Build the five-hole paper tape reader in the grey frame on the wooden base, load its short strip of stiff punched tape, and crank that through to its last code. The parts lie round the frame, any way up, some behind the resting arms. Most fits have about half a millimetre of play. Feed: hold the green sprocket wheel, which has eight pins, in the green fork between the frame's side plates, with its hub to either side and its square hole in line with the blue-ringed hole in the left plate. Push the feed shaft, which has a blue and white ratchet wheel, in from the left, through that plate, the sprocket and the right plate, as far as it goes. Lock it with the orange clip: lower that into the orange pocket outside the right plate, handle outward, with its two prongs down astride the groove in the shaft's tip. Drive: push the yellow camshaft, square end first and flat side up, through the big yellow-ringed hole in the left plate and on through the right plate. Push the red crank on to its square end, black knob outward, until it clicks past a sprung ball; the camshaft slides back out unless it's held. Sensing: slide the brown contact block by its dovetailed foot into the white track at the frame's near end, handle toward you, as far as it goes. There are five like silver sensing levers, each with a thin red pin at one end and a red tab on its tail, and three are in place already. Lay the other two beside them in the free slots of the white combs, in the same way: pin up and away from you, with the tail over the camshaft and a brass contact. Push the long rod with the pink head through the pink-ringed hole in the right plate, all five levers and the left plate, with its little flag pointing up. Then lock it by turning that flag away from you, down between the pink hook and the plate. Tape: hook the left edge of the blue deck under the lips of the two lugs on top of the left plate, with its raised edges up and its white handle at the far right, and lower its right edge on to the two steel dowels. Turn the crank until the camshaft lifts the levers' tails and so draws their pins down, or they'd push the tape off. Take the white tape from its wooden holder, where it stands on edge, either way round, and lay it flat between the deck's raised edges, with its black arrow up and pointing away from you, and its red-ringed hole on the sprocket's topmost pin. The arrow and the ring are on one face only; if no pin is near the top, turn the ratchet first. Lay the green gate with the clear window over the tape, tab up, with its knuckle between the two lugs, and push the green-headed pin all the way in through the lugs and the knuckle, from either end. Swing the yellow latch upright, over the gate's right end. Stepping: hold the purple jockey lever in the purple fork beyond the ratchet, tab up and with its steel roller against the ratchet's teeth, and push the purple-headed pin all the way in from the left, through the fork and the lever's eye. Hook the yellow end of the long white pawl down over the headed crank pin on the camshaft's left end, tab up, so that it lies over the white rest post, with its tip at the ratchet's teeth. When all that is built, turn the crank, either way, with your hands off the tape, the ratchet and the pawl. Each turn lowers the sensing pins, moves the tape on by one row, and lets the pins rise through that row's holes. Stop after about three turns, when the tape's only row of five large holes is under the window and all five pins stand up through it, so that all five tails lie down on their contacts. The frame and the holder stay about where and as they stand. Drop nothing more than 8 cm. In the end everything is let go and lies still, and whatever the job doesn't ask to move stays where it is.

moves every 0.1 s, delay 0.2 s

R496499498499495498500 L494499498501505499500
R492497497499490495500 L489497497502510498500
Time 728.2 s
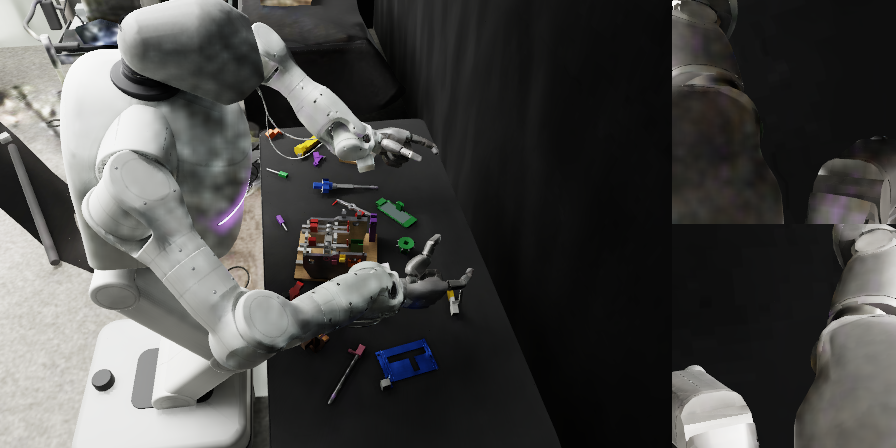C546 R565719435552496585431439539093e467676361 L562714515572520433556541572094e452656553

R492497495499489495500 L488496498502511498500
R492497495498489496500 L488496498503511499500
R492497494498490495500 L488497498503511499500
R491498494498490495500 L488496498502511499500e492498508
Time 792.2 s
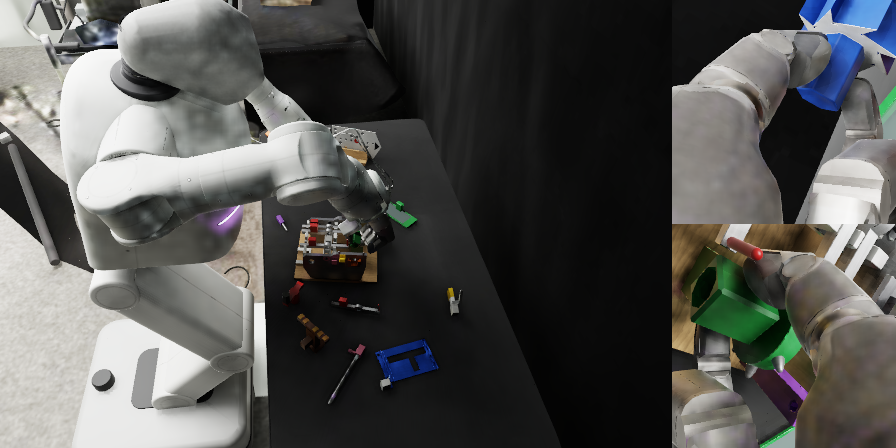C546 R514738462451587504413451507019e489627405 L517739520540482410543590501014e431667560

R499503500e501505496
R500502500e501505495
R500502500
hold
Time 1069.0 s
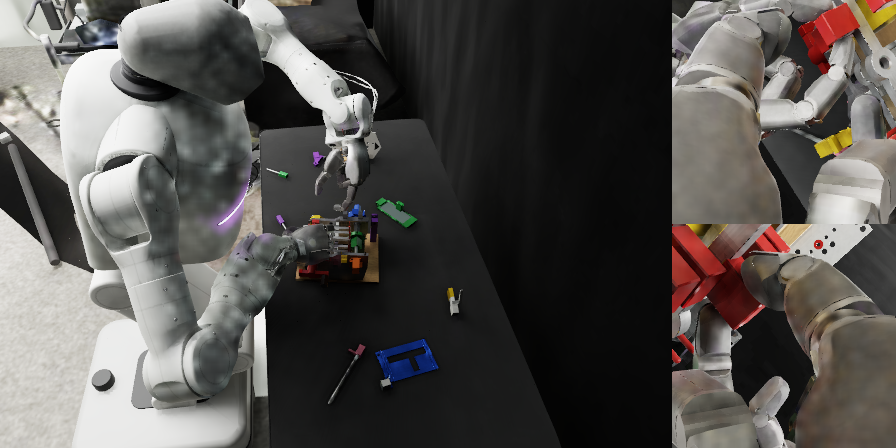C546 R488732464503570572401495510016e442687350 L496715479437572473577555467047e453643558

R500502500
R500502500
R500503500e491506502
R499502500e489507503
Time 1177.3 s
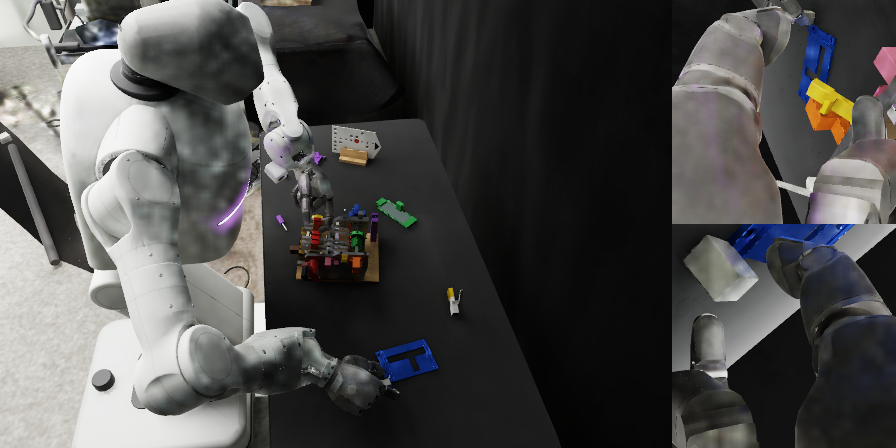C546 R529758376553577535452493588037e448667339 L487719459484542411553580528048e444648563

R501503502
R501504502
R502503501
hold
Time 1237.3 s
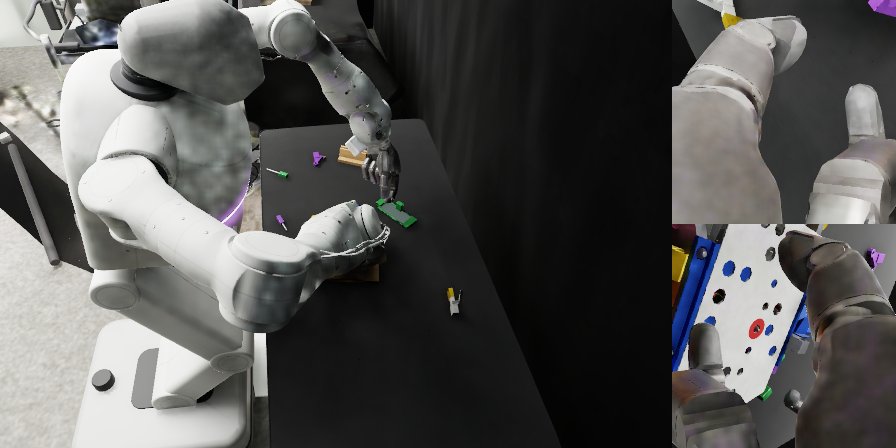C546 R508721445448576539417444498048e477635356 L535732498486554417530582549033e476626523

L502506510507501492500
L502506511508501492500
L502502507504501495500
L502503507504501495500
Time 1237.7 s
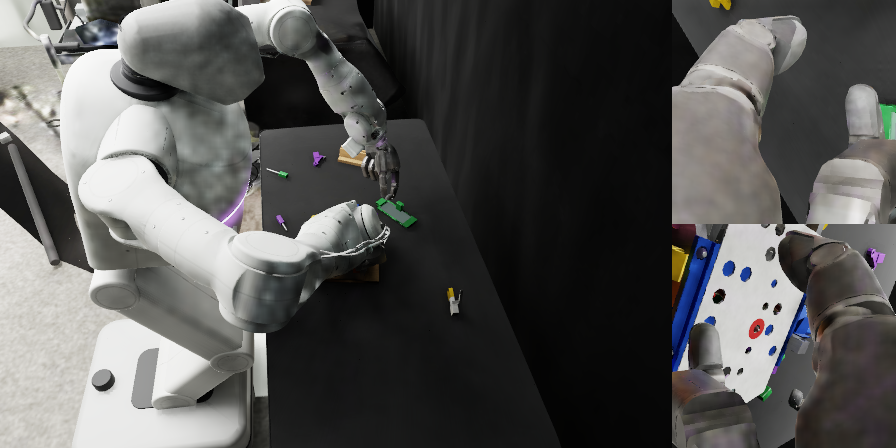C546 R508721445448576539417444498048e477635356 L536734502490563423538574556033e476625523

L503506510506501493500
L502507510507502492500
L501505507504502495500e499501505
L501505507503502495500e498503507
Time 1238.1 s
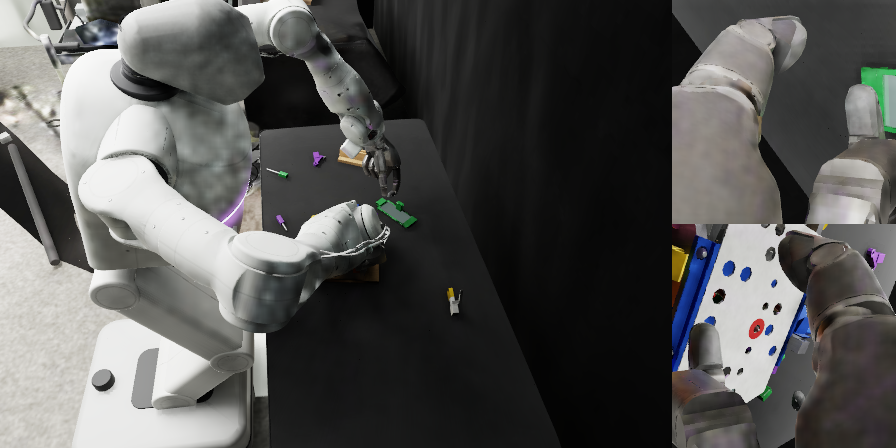C546 R508721445448576539417444498048e477635356 L537736506496570428546565561033e476624523

L502507511506502492500
L502509510506503492500
L501506506504503494500
L501506507504503494500
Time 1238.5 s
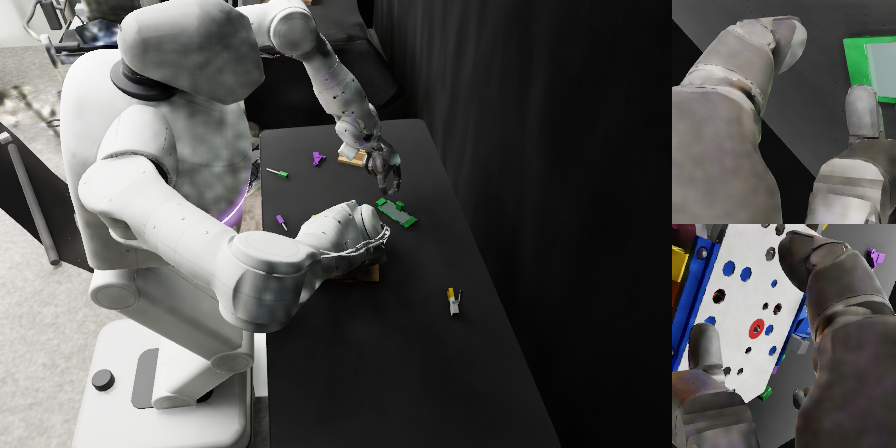C546 R508721445448576539417444498048e477635356 L538739509501575433554556563033e476626524

L502508509504504493500
L501509509504504493500
L501507507504503494500
L501507506503502495500
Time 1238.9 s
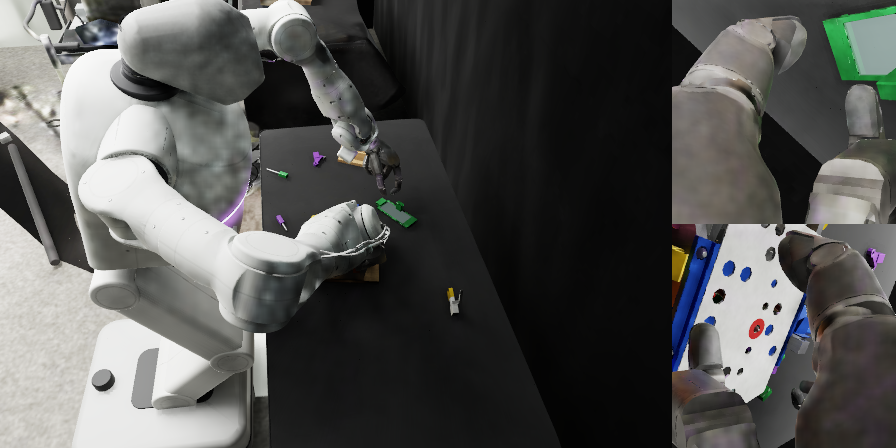C546 R508721445448576539417444498048e477635356 L539742513505578438563546563033e476629524

L502507506503503495500
L501506506503503495500
L501506505502503496500e497508508
L501506505502503496500e497508509
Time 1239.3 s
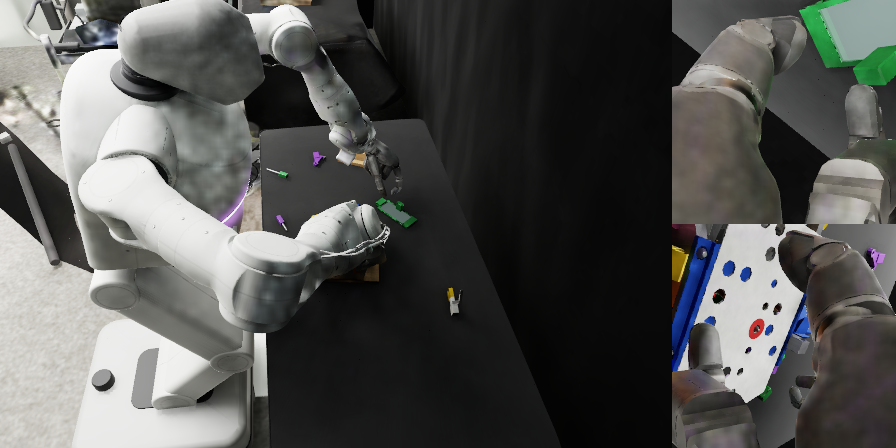C546 R508721445448576539417444498048e477635356 L539745515509580441568539563033e476632524

L500505506502501496500
L500503502
L500503502501502498500
L500503503501503498500
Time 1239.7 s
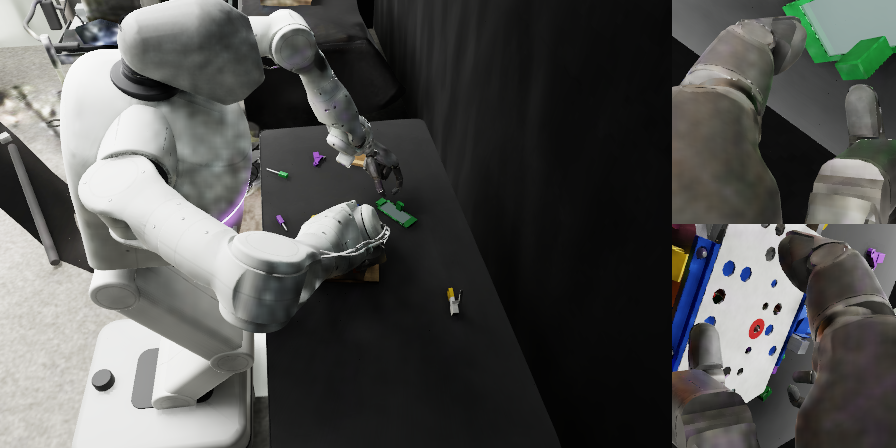C546 R508721445448576539417444498048e477635356 L540747517511581443571533562033e475635526

L500504503501502498500
L500503502501501498500
L500503502501501498500e497504508
L501503502501502498500e496505509
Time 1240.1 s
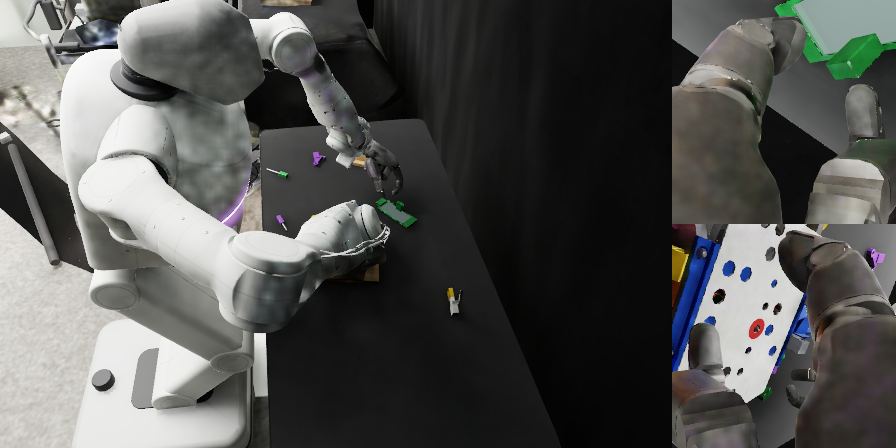C546 R508721445448576539417444498048e477635356 L540748518513582444574530560033e475637527

L500503504
L500503503501501498500
L500503502501502498500
L499503502501502498500
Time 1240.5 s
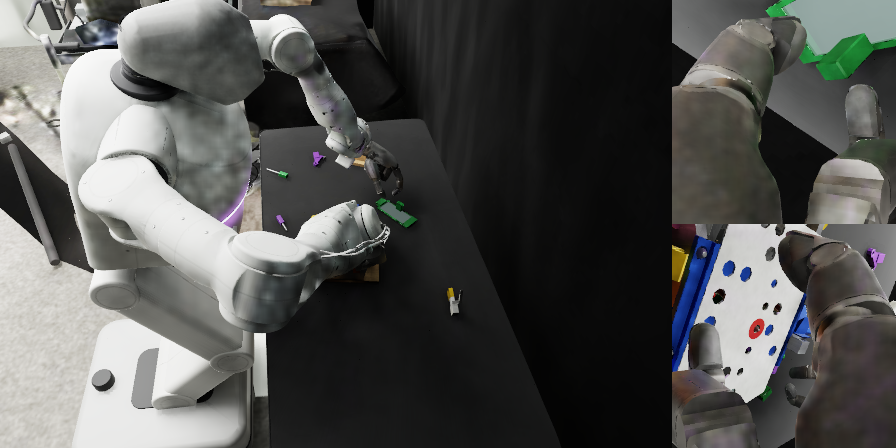C546 R508721445448576539417444498048e477635356 L540750519514582445576527559033e474639529

L500503502
L500503502501501498500
L500503502e496504508
L500503502501501499500e495504509
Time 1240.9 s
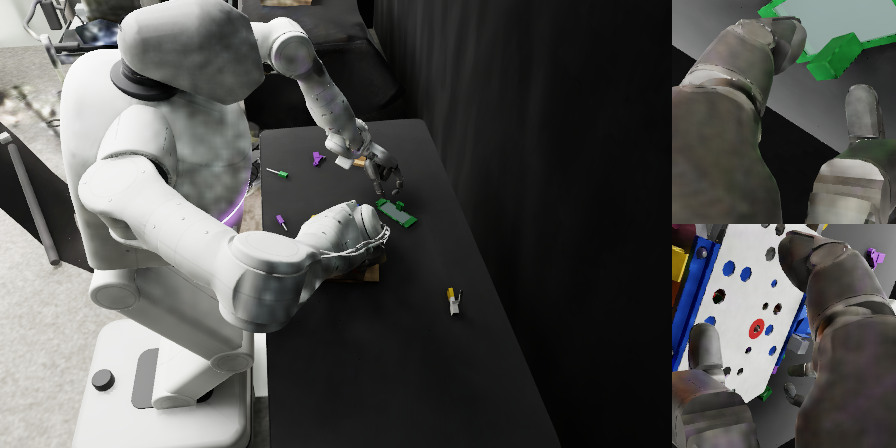C546 R508721445448576539417444498048e477635356 L540751520515582445578524558033e473641529

L500501503
hold
hold
hold
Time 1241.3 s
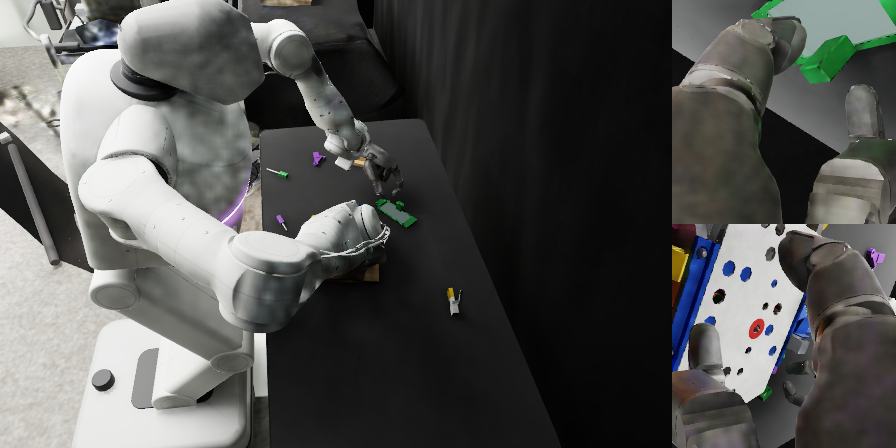C546 R508721445448576539417444498048e477635356 L540752520515583446579523557033e472642531

L504501497503499497500
L508501494506498495500
L508501492506497495500
L508501494505497495500
L506501495503498497500
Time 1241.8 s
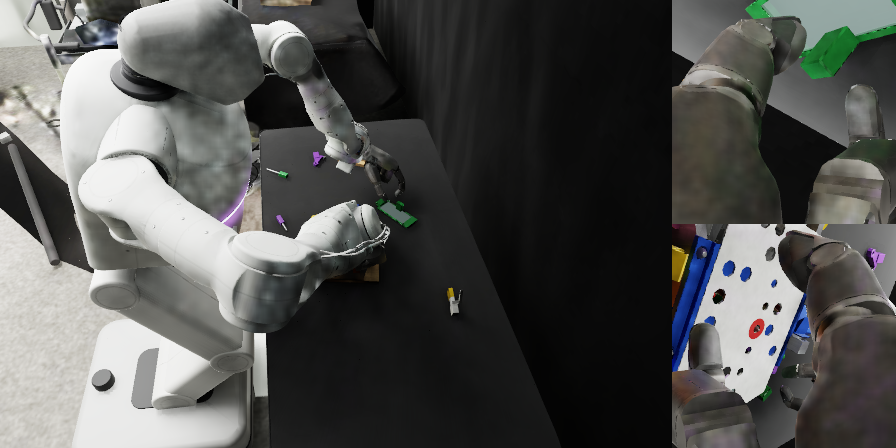C546 R508721445448576539417444498048e477635356 L543752519522585453578514561033e473643529

L504502496502498497500
L505502497502498496500
L505503497502497497500
L505503497501497497500
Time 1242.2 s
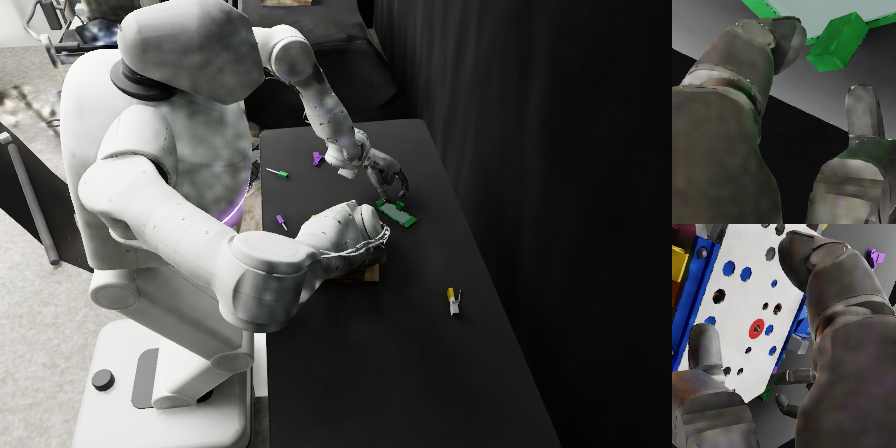C546 R508721445448576539417444498048e477635356 L545753517528586457577506563033e474644526

L504503496501498497500
L503503497501498498500
L503502498501498498500
L502501499
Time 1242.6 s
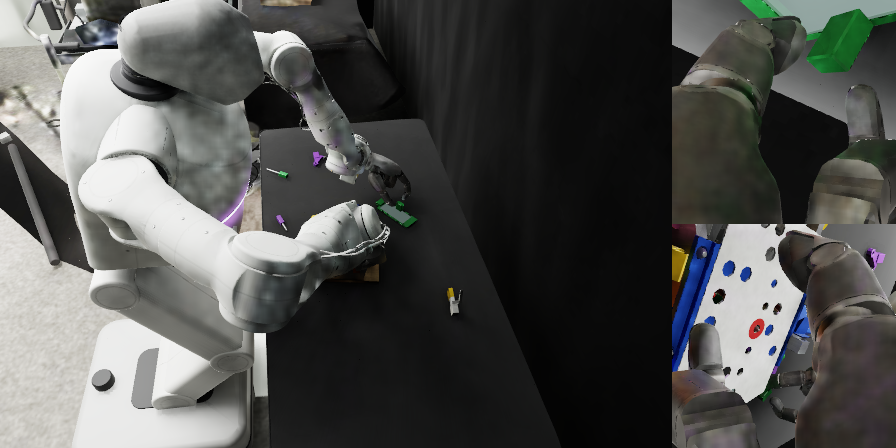C546 R508721445448576539417444498048e477635356 L547754516533586460575502566033e473647524

L501502498
L502503499
L501504499500499499500
L501504498
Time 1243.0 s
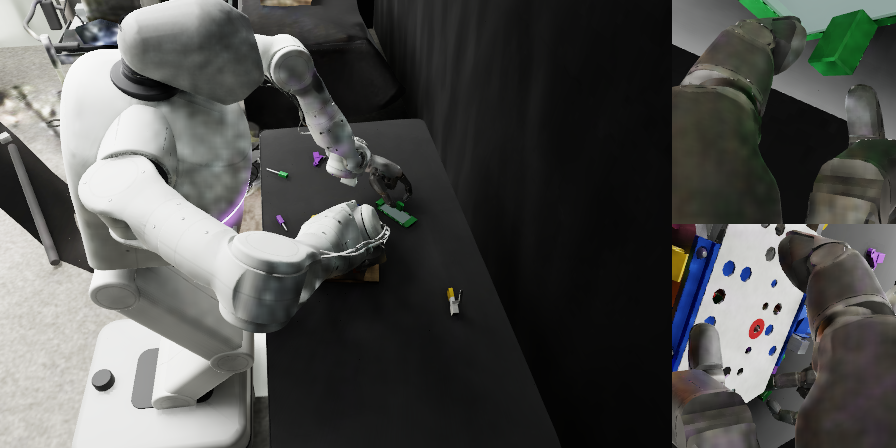C546 R508721445448576539417444498048e477635356 L548755515534585461575500566033e473648523

L501503498
L501503499
L501503499
L500504499
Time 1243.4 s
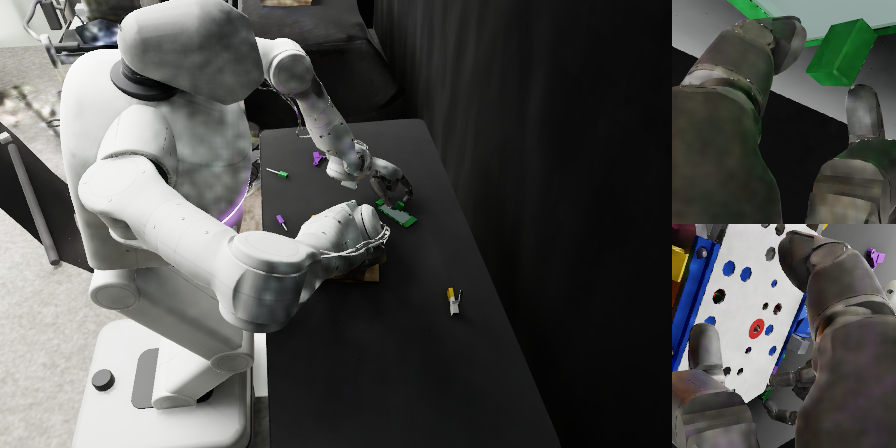C546 R508721445448576539417444498048e477635356 L549756515535585461574499567033e473650523

L501504499e497506503
L501503499
hold
hold
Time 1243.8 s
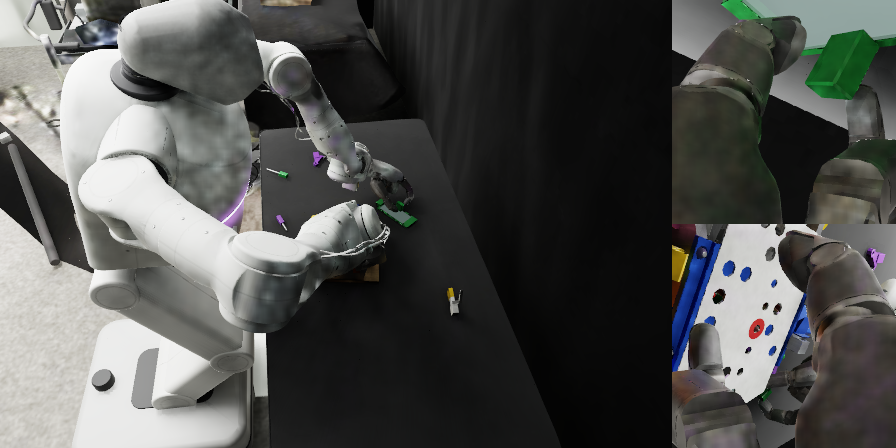C546 R508721445448576539417444498048e477635356 L549757514536585461574499567033e472652523

L500500499500500499465
L500500499500500499465
L499500500500500500493
L500500500500500500494
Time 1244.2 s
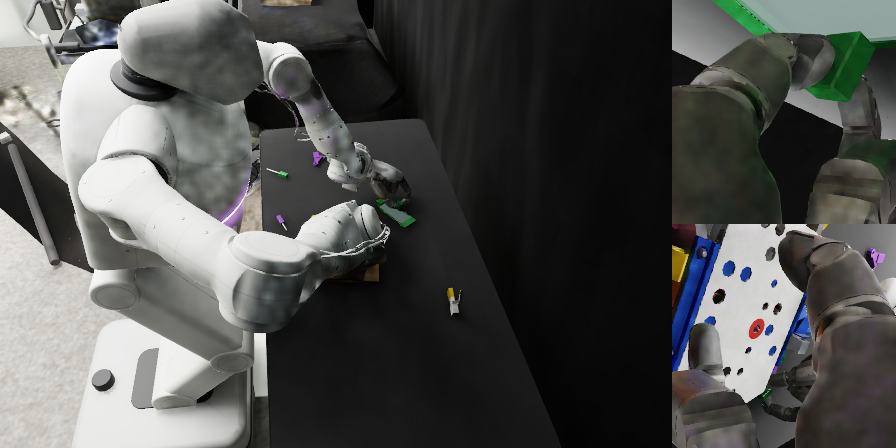C546 R508721445448576539417444498048e477635356 L549757514536585461574499567009e472652523

L500500500500500500494
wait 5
R499499501501501501500 L501495502
R499499501503502502500 L502489503
R499500501504502502500 L503486504
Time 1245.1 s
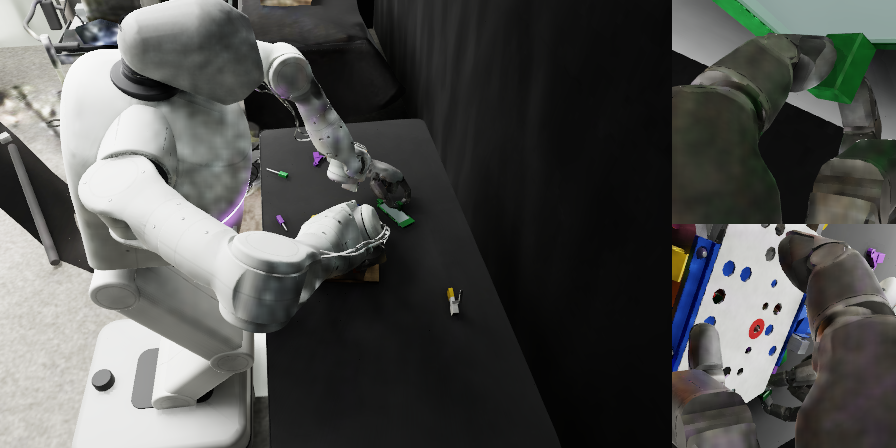C546 R507720445448575540417444498048e477635355 L549757514536585461574499567009e472651524

R498500501503502502500 L503486505500500501494
R498499501503503502500e500496501 L502486505
R499499501504503503500e501495501 L502486504
R499499502504502502500 L503486504500501500494
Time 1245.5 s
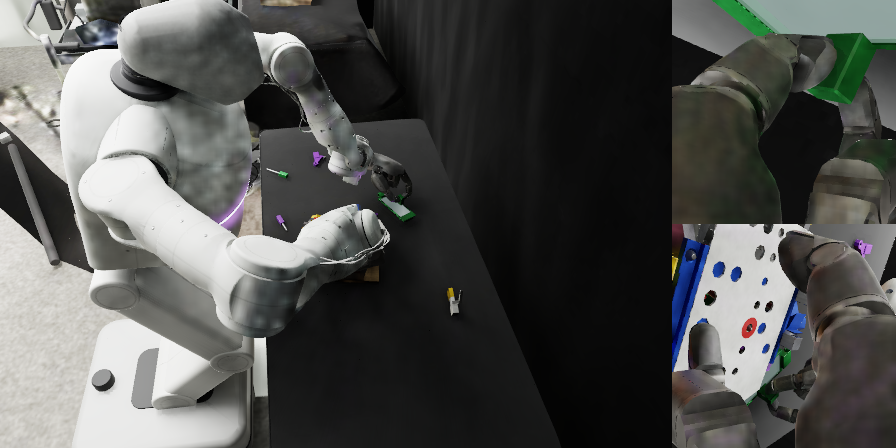C546 R507720446447571546419441498048e476636355 L550751516535585461574500567009e473646525

R498500501503502502500 L503486505
R499500501503502503500 L503487505
R499499501503502502500 L503488506500501501494
R498499501503502502500 L502488506
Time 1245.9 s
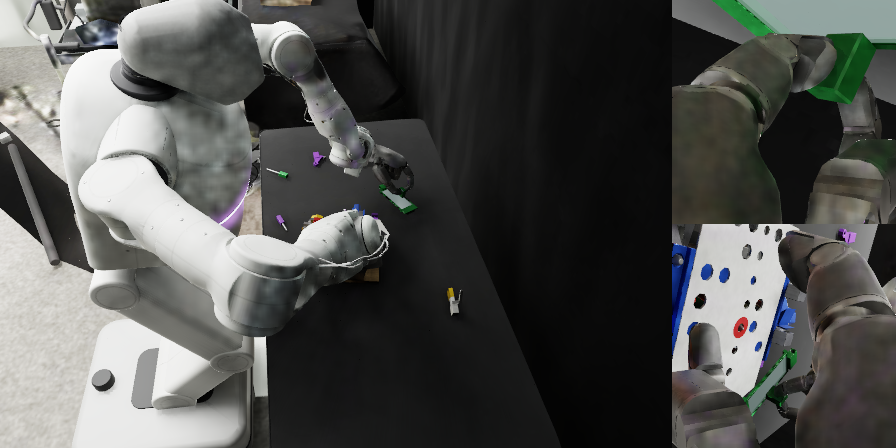C546 R506720446446567551421439497048e476636354 L550746518535585461574500567009e474640527

R499500501504502503500 L503487507500501501494
R499500501504502503500 L503487507
R498499501503503502500 L503487506500501501494
R499499501503503502500 L502487506
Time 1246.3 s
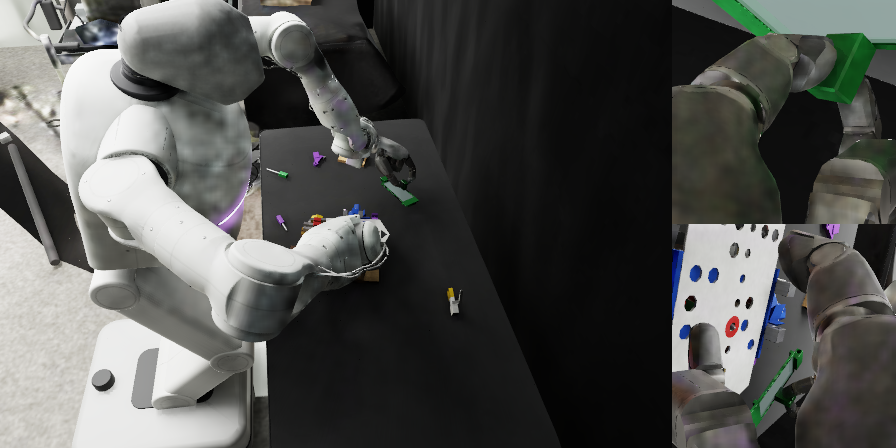C546 R506720447446562557423436496048e475637353 L552740521532586460575502566009e474635529

R499500500503502503500 L503487507500502500494
L502493504
R499500501502502501500 L501493503500501501494
R499499501503503502500 L501488504
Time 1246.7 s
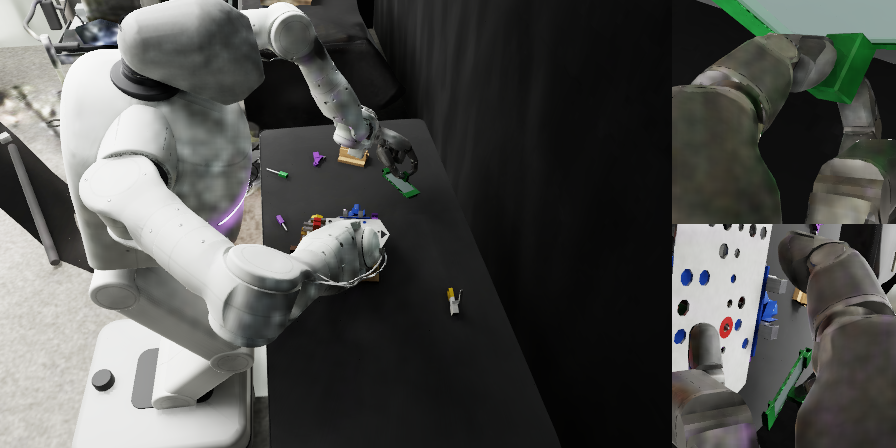C546 R505719447446558560425434496048e474638352 L552736523531586460577503564009e474630530

R499499501503502502500 L502486505501501501494
R499499501503502502500 L501487505500502502494
R499499501504503503500 L502487505
R499500501504503502500 L502487506500502501494
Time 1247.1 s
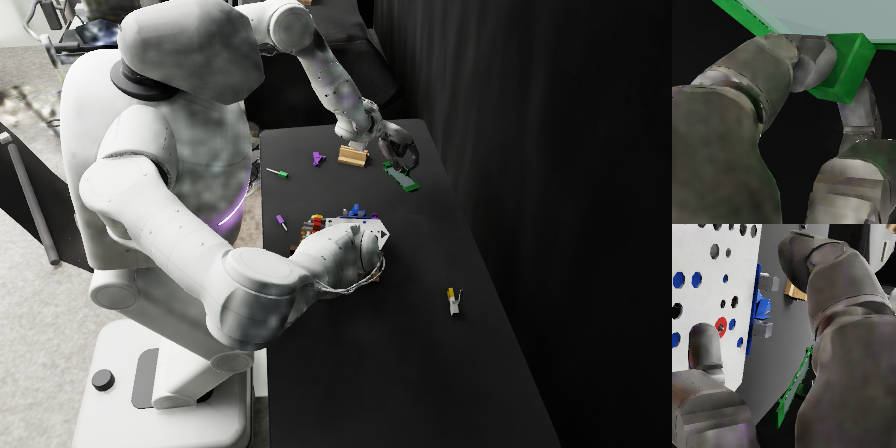C546 R505719447446554565427432496048e473639351 L553731525528587459578505563009e474626531

R499500500503503502500 L501486505
R498499501503503503500 L501486505500502501494
L501492503
R499500500502501501500 L501492502
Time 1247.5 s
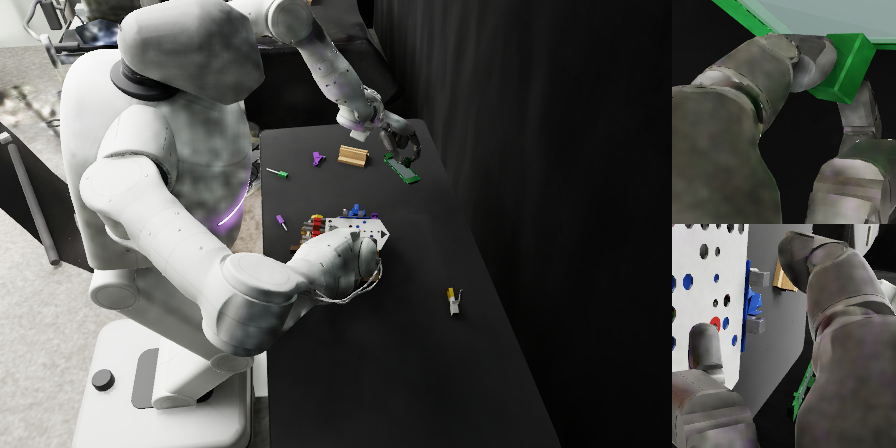C546 R505719448447548570429429496048e472641350 L553725527525587458579506560009e473622532

R499499501503502502500 L499488501500502501494
R499499501503503502500 L500485502500503502494
R499499501503503502500 L500486502500503501494
R499500501503503503500 L499486502500503501494
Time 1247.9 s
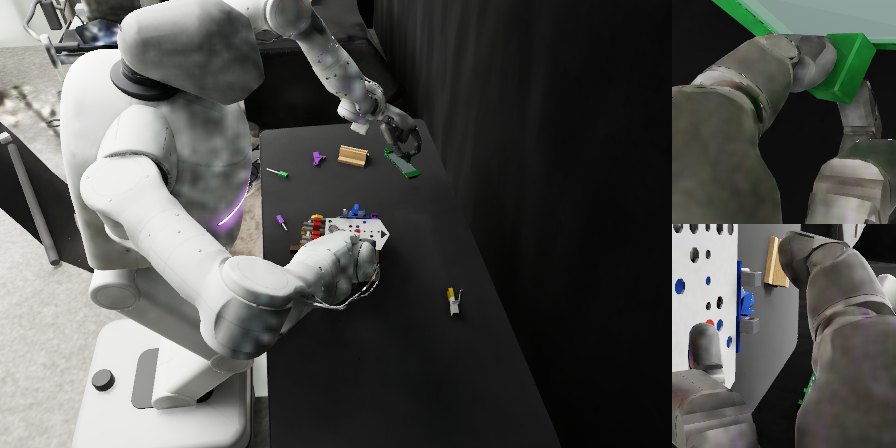C546 R504718448449545573431428495048e472642349 L553721528522588458581508558008e472618533

R499500501503503502500 L499486502500503502494
R499499500502503502500 L500485502500503501494
R499499501502503503500 L500486502500503501494
R499499501503503502500 L498487499500503501494
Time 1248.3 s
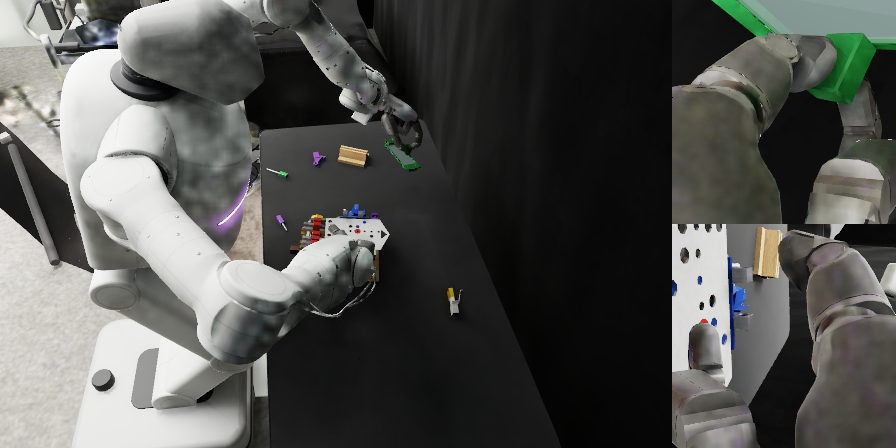C546 R504718449450540577433426495048e471643348 L552715529519588457583509555008e471613533

R499499501503504502500 L496488495500504501494
R499500501503504503500 L495488494500505501494
R498500501503503503500 L495488494500504500494
R499499500503503502500 L496488494500504500494
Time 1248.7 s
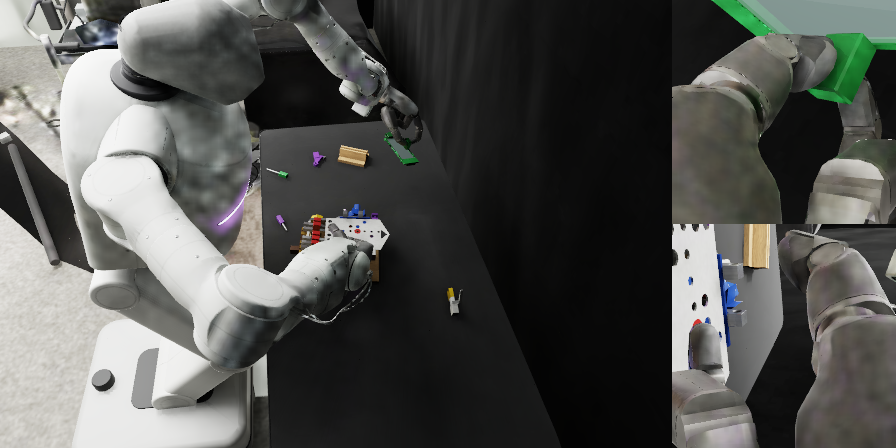C546 R503718449453534581436424495048e470644347 L551709527514589456586511550008e470608533

R499499500503503502500 L496488494500505501494
R499499501502504502500 L495489494499505501494
R499499501502503502500 L496490495499504500494e494493506
R499500501502503502500 L495494493500503500494e495494506
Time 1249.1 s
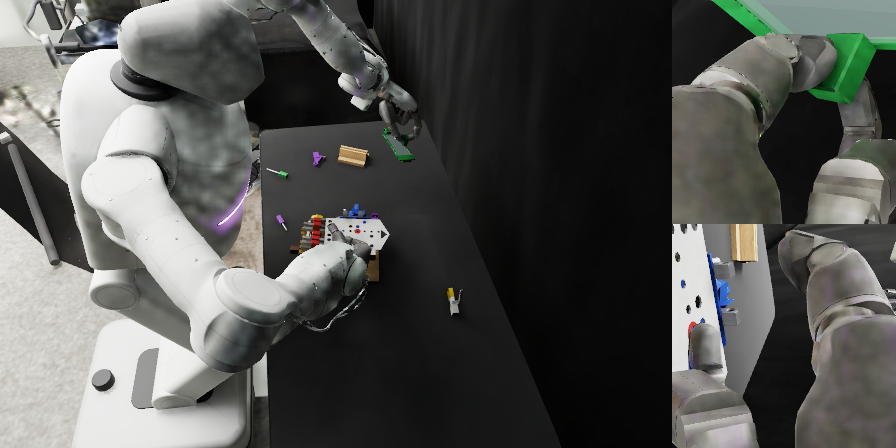C546 R503717449457530585438422496048e469645346 L549705525510588454589512544008e468604533

R499500501502503503500 L494497490500503500494
R498499501503503503500 L494497488500503499494
R498499501503504502500 L494497488500504499494
R499499501502504502500 L494497488500504499494
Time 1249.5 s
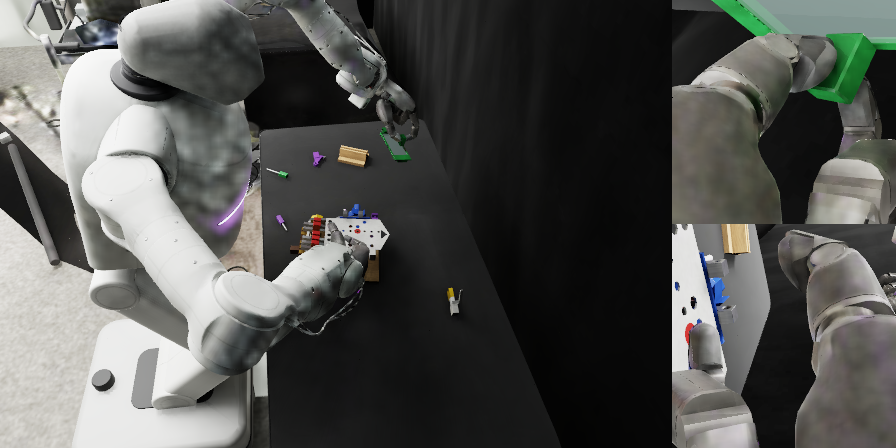C546 R502717450459525588441420495048e468646346 L546703521509588454591512540008e467602534

R499499501502503502500 L493498488500504499494
R499499501502503502500 L493498488500504499494e496497505
R499499500502503503500 L494498489500503499494e496497506
R499499500502504503500 L495499490500502499494
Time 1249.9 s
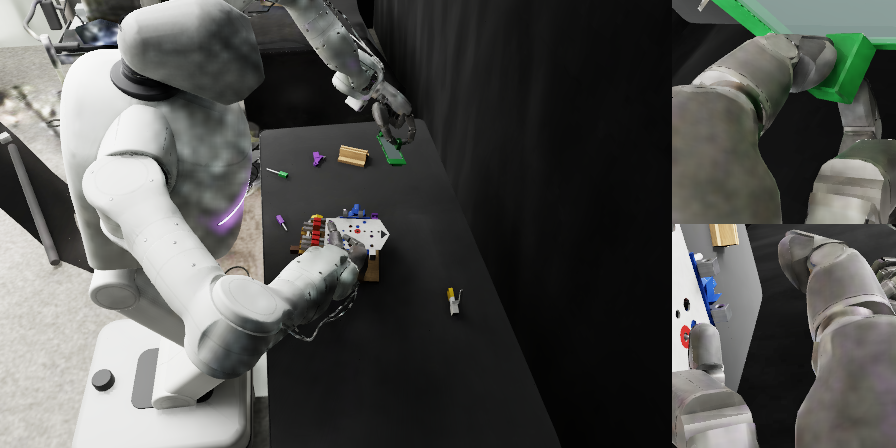C546 R502717450463521591443418496048e467647345 L543702515506588453593511534008e466600533

R499499501502504502500 L494501488500503499494
R499500501502503502500 L494502488500503499494
R499500501502504502500 L494501488500503499494
R499499501502504502500 L494501487500503499494
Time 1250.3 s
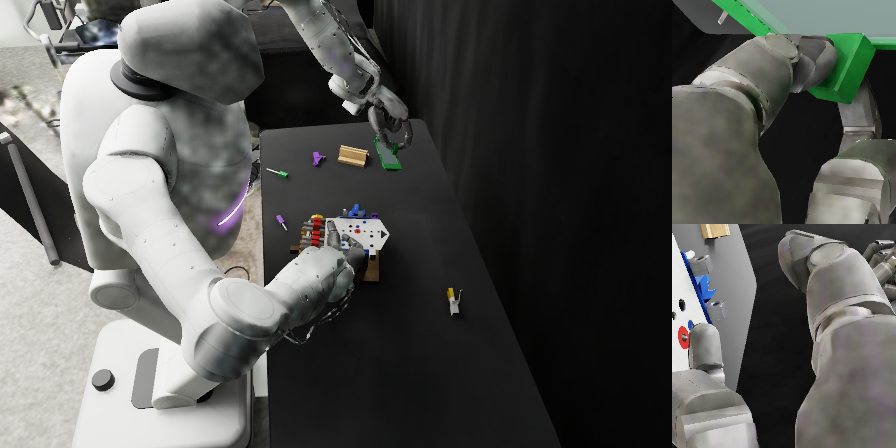C546 R502716451467517593446416496048e466648344 L540703511506588453595510531008e465599534

R498499501502503503500 L494502487500503499494
R499499501502504503500 L494502488e499501504
R499499501502504502500 L494502488500503499494e498501505
L497501494
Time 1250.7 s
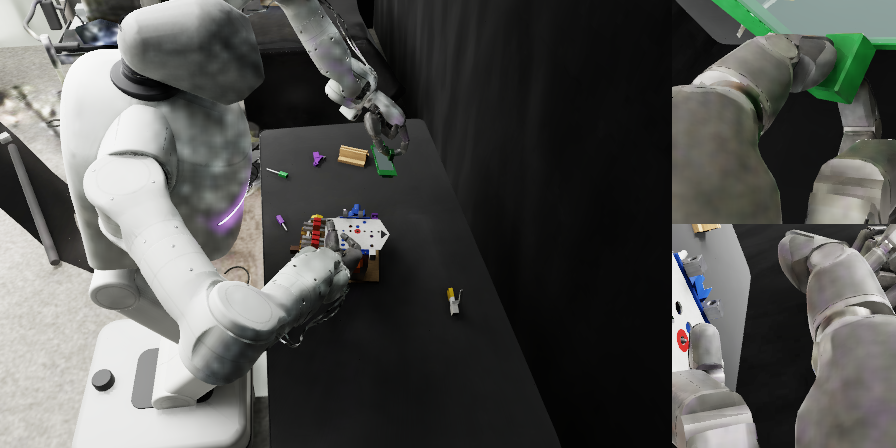C546 R501716451473513595449414497048e465649344 L537703505505588453596509527008e466599533

R499500500501502502500 L497502493
R499499501501503502500 L495503490500502498494
R499499501501504502500 L494504488
R499499501502504503500 L494504488500502499494
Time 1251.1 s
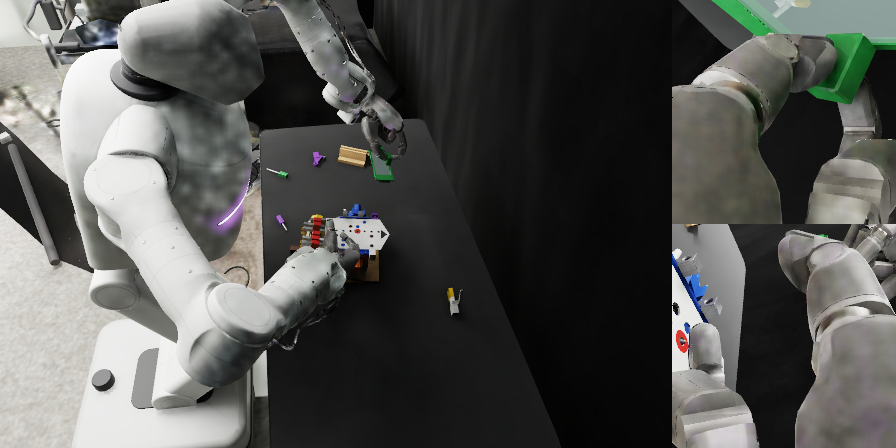C546 R501715452476511596451413497048e464650343 L535704502505588452597507524008e466599533

R499499501502504503500 L494504488500502499494
R499499501501504502500 L494504488500502499494
R499500501501504502500 L494504488500502499494
R499499501501504502500 L494504488500503499494
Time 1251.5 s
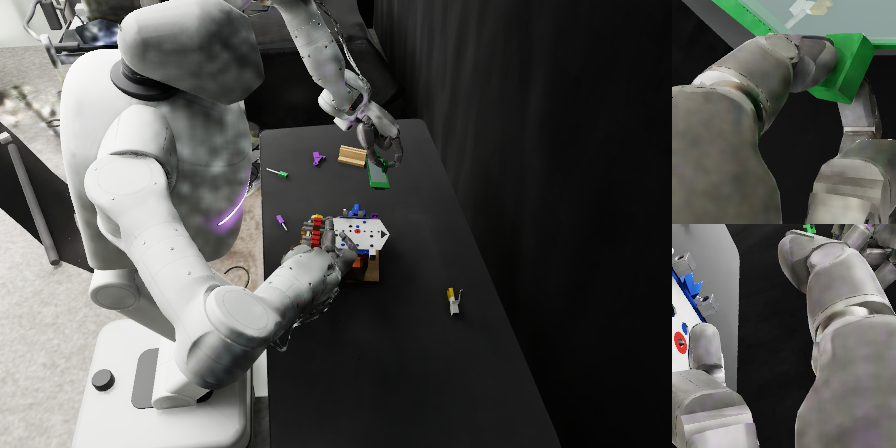C546 R500715452482508598454411498048e463650343 L532706497505588452598506521008e466599532

L496502493
R499500500501502502500 L497503493
R499500500501503503500 L495505490500501498494
R499499501501504502500 L494505489
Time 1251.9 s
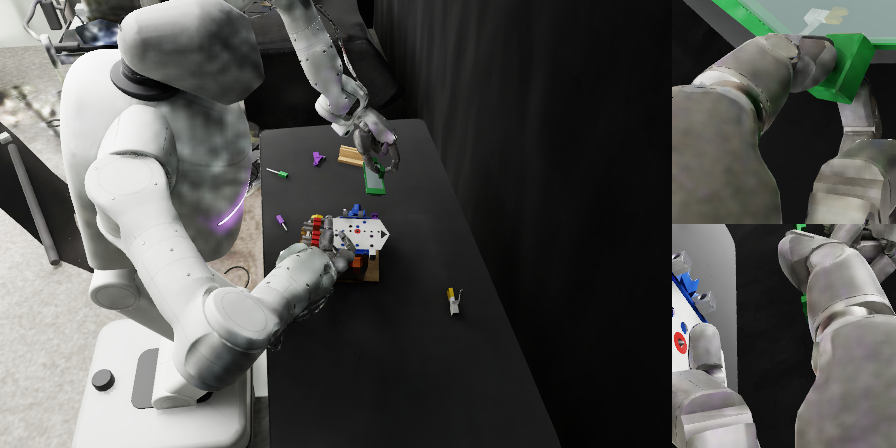C546 R500715452486506599457410499048e463651342 L531707493505588452598505519008e467600531

R499499501501504502500 L494505489500502499494
R498499501501504503500 L495505488
R499499501501504503500 L494506488500502499494
R499500501501504502500 L494506488500502498494
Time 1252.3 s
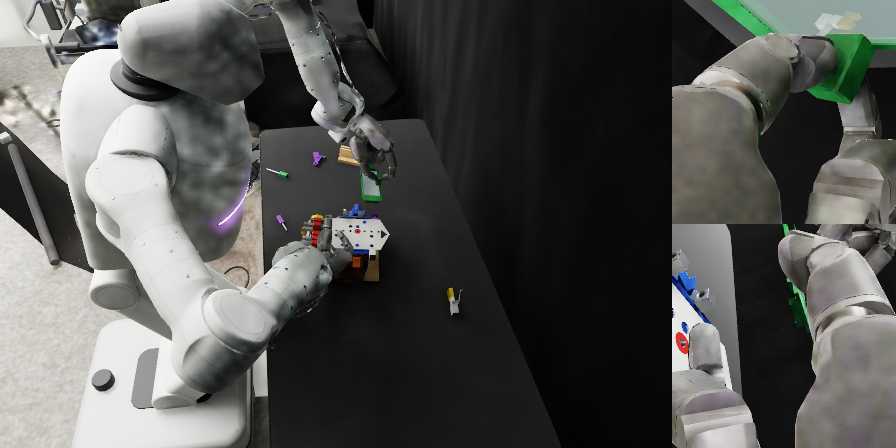C546 R499714453492504600460408500048e462652342 L528710488506587452599503517008e469601529

R499499501501504502500 L494505488
L497503493
R499500500501502501500 L497504494500501499494
R498500500501503502500 L496506491500502499494
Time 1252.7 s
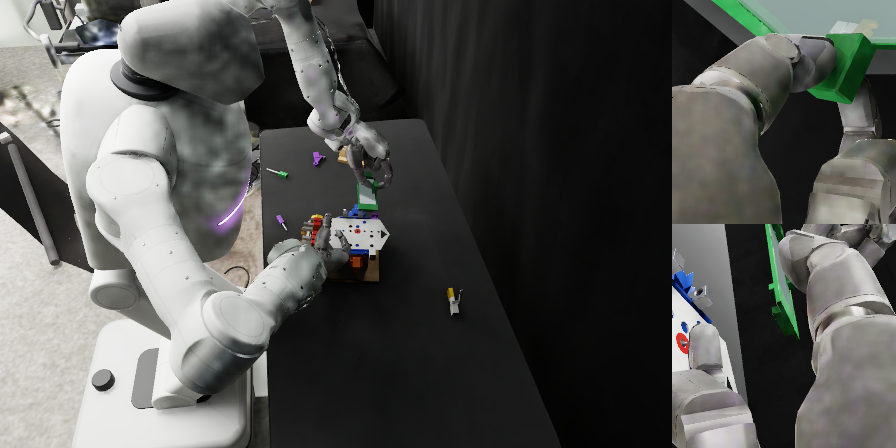C546 R499714453496503600463407501048e462653342 L526712484506587452599501515008e470603527

R498500500500504503500 L494507489
R499499501500504503500 L494506488500501499494
R499499501500504503500 L495506488500502499494
R498499501500504503500 L495507489e503508500
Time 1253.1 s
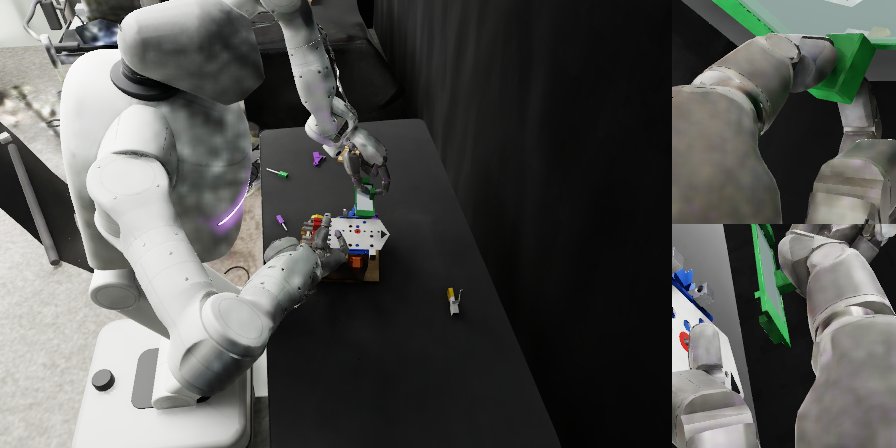C546 R498714453502502600466406502048e461653342 L524714479507587451599500513008e471605525

R498500500501504502500 L495507489500501498494e503508501
R499500500501504502500 L495506490
L496504494
L497504495
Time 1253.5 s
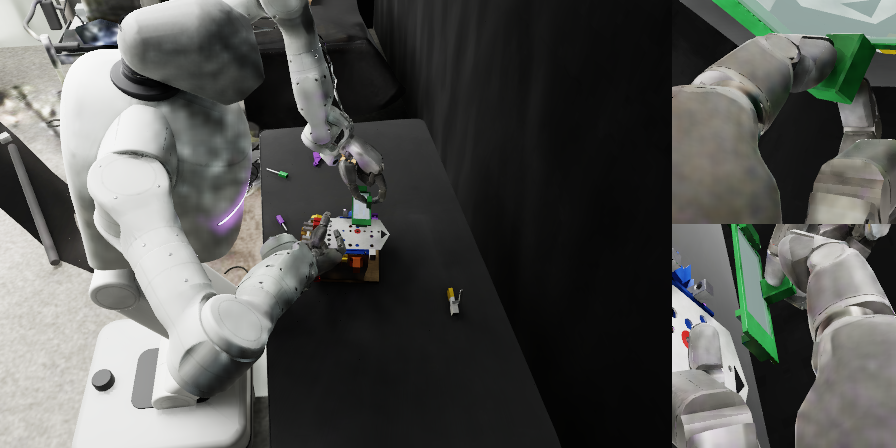C546 R498714454508501600470405503048e461654342 L521717475507587451599498512008e473607524

L497505493500501499494
L496506492
L497506493
L497505494500501500494e501507504
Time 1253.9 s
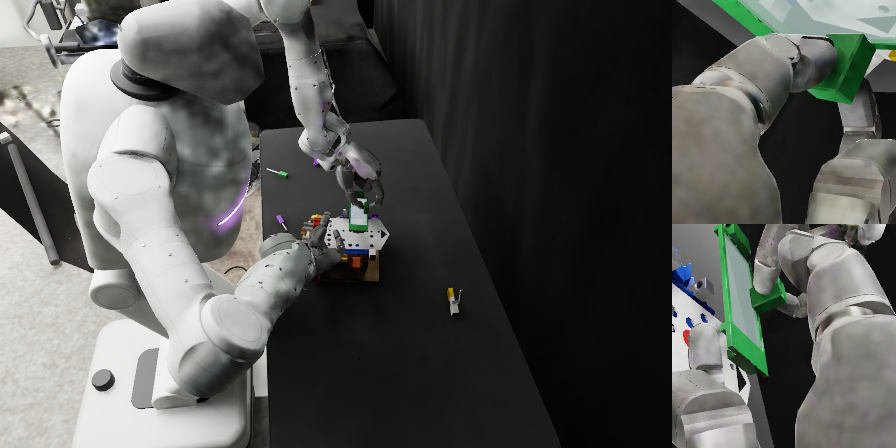C546 R498713454508501600470405503048e461654342 L520719472508587451599497511008e474609523

L497504495e500507506
L498503497
L499503496499501499494
L499503496
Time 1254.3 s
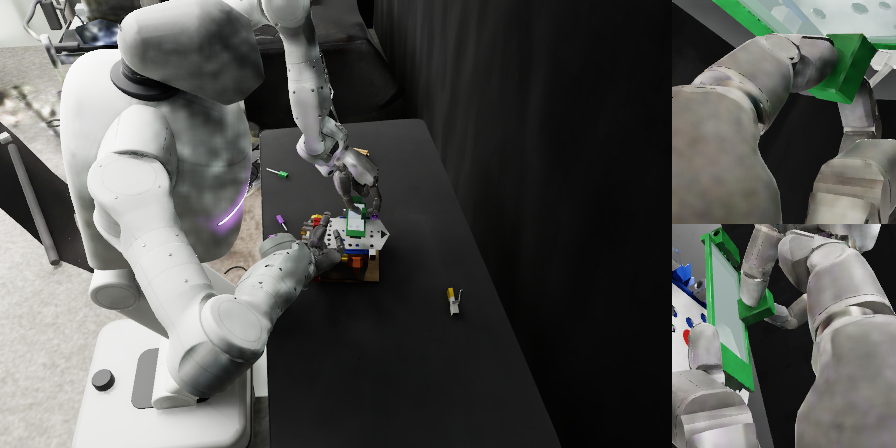C546 R498713454508501600470405503048e461654342 L519721470507587451599497510008e474612523

L498503496
L498502496
L499502497
L499502497e500505505
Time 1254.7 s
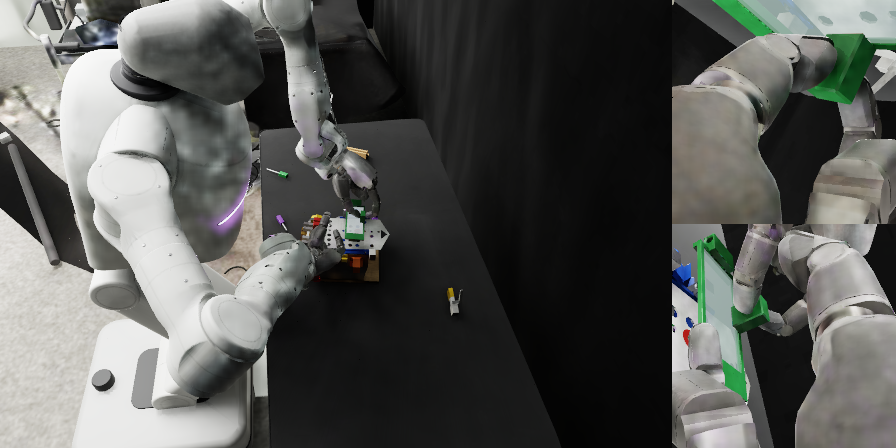C546 R498713454508501600470405503048e461654342 L518722469507587450600497509008e475613523

L499502497e499506507
L499502498
L499502498
L499502498
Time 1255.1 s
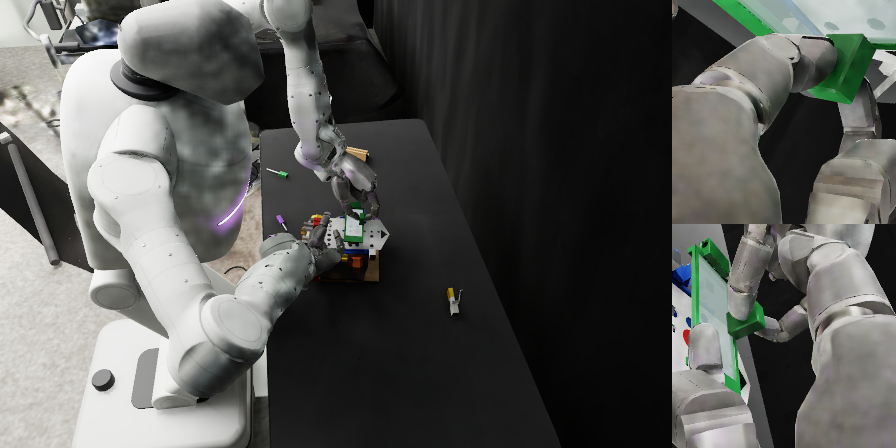C546 R498713454508501600470405503048e461654342 L517723467507587450600497509008e475615524

L499502497
L499502497500501499494
L499502497e499506507
L499502497e499507508
